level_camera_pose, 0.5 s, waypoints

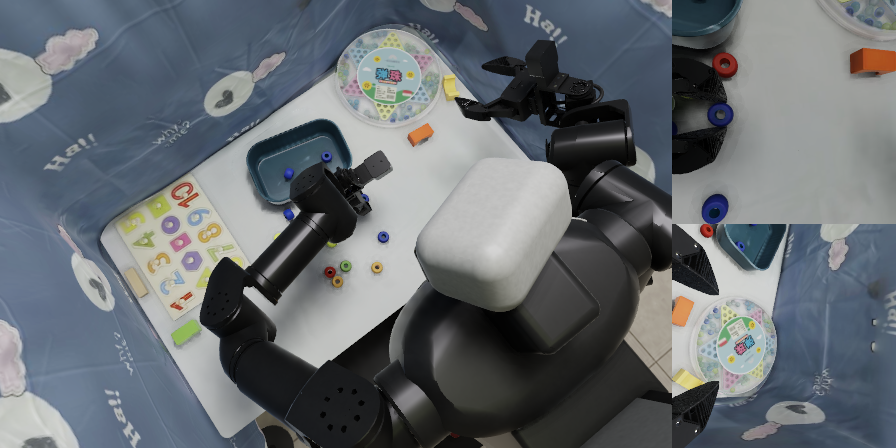R 278 910 531, -62 57 54, 64 -4 77, 92. L 67 1141 339, 35 92 19, 48 0 -88, 27. Camera 1157, 0 97 23, 100 0 0
R569727383438557554564496577092 L517785335535592519548500412027

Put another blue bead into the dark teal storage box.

L513771337534592519548500412010
